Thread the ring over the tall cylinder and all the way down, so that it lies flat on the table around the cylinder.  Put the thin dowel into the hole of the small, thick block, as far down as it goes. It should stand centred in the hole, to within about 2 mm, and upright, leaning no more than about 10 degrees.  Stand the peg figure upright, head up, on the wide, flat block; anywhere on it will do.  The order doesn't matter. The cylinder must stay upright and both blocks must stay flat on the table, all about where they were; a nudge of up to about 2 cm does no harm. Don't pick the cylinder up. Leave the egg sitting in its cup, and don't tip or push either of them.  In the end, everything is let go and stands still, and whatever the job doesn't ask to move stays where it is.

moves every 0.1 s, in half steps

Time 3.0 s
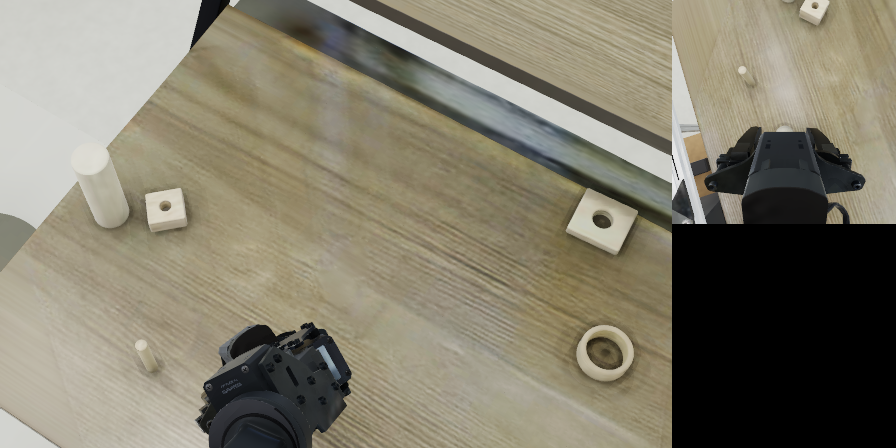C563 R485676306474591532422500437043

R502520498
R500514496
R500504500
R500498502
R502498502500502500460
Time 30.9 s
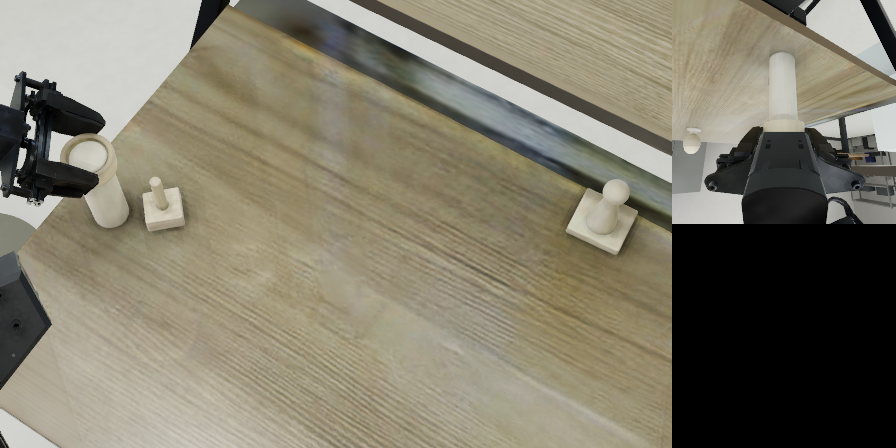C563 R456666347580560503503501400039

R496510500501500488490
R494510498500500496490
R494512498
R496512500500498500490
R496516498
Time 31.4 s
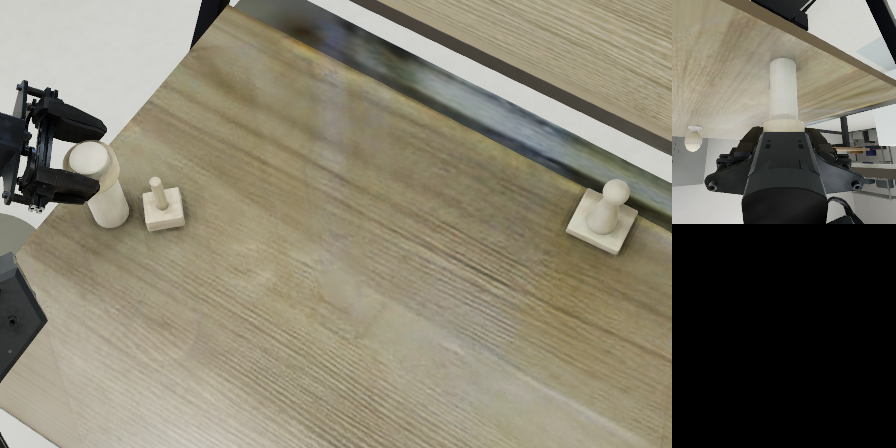C563 R456668347582558502502501400039

R496518496498496500490
R496518498
R496514498
R496514498
R496516498
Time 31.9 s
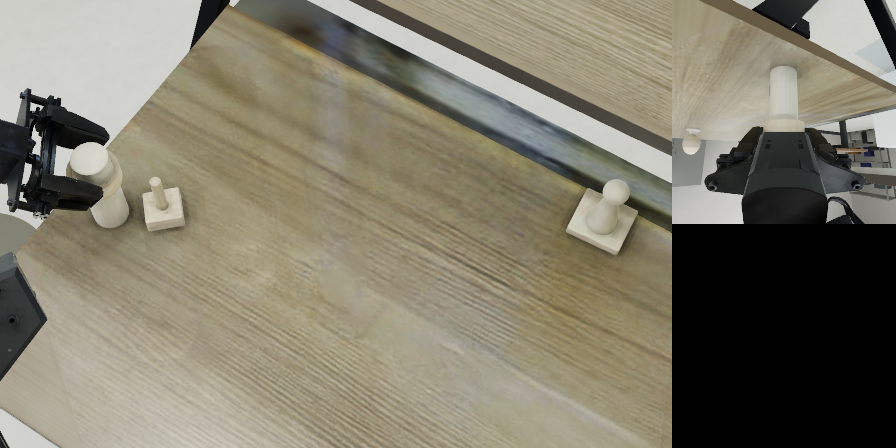C563 R456671347582558503503501400039

R496518498
R500516498498500500490
R502518500
R504518500
R504514500
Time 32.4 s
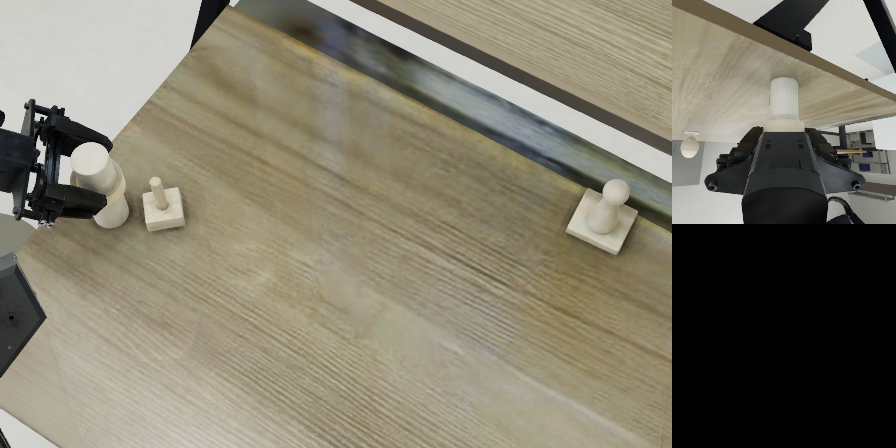C563 R456674347582557503504500400039

R502512500
R500518500
R500518498
R500518498
R500520498
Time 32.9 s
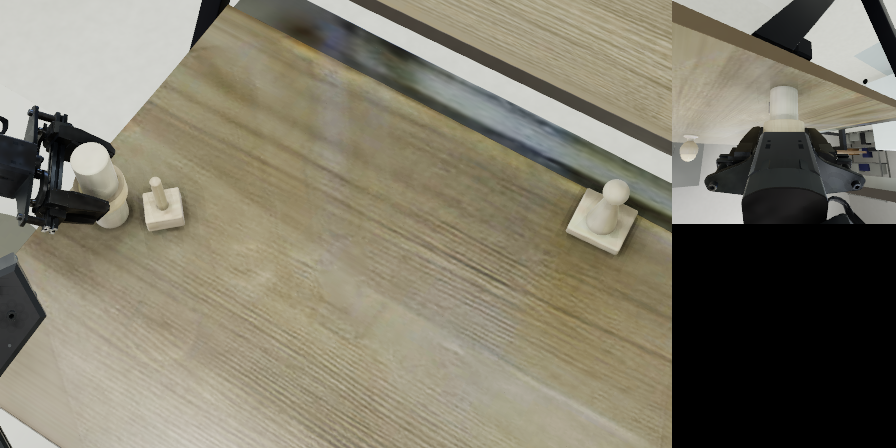C563 R456676347582557503504500400039

R500518498
R504516498500502500490
R508518501
R510520501500504500490
R506514500
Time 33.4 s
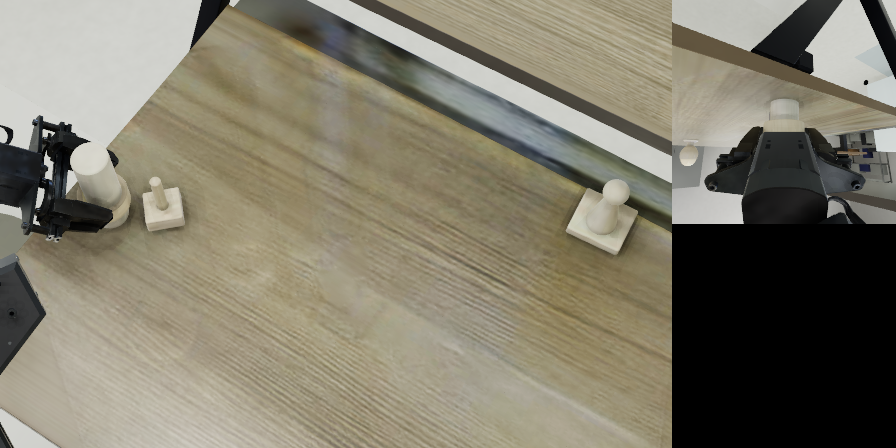C563 R456680346582557503504500400039

R502510504502502502490
R499508510506502502490
R499508512506502502490
R501514508
R502516506
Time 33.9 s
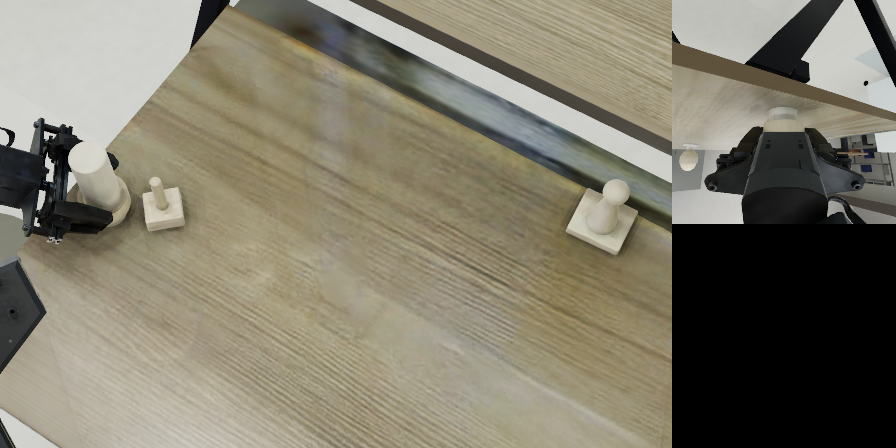C563 R456682347581558503503501400039

R502516504
R502516502
R504516502
R502514504
R502508500500500500490
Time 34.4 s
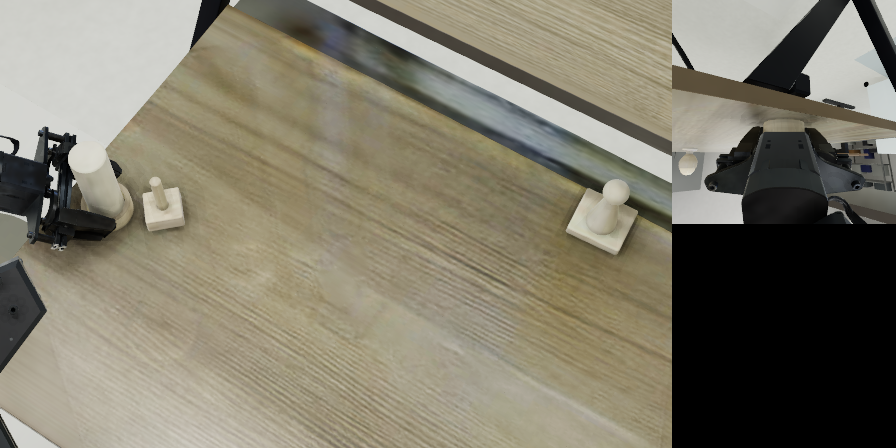C563 R456685347582558503503501400039

R502502496498498498490
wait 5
R498498500500500500514
R494494500500498498513
R484480499500498500511
R472470498
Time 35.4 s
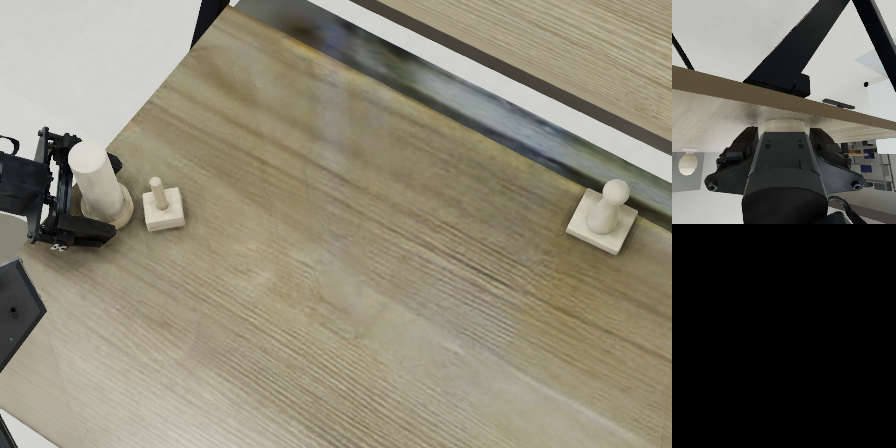C563 R456685347582558503503501400050

R466458500
R458452497
R458452497
R460452497
R470460500
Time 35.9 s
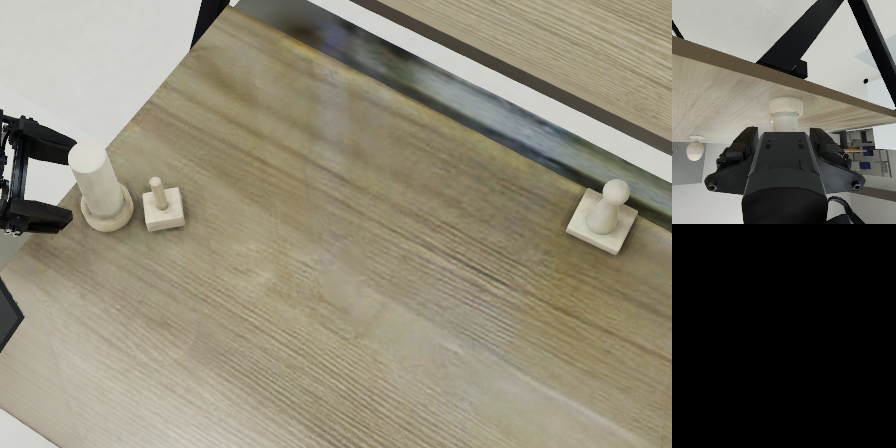C563 R448676346582557503503500400050

R476470500
R488484499
R498496498
R500496498
R498494498
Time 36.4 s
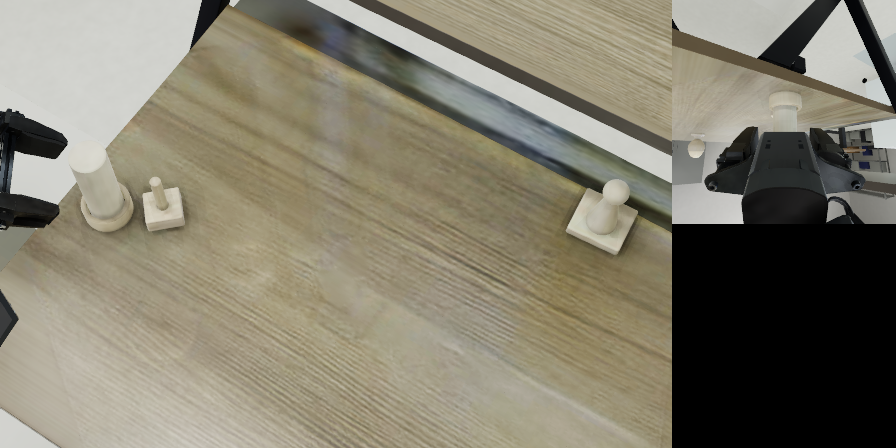C563 R447674346582557503503500400050

R498492500
R496492500
R498492500
R498492500
R498492500
R498492500
R498492500
R498492500
R498492500
R498494500
R498492498
R498492500
R498492500
R498492500
R498492500
R498492500
R498492500
R498494500
R498496500
hold
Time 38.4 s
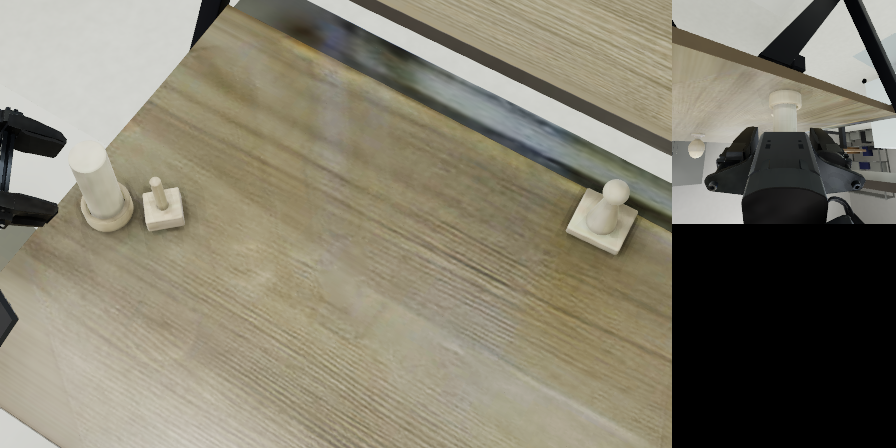C563 R447674346582557503503501400050

hold
hold
hold
hold
hold
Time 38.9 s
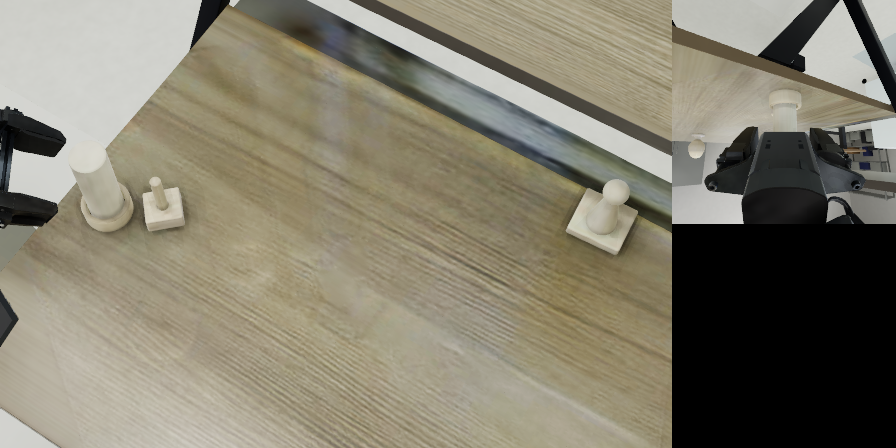C563 R447674346582557503503501400050

hold
hold
hold
hold
hold
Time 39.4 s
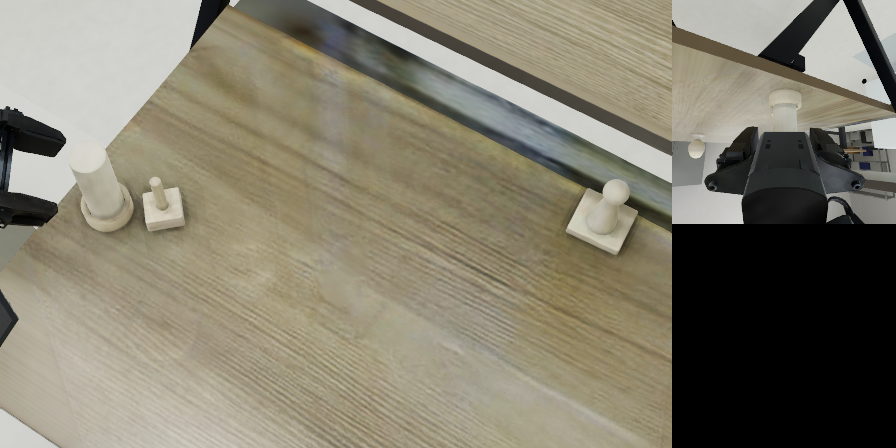C563 R447674346582557503503501400050

done
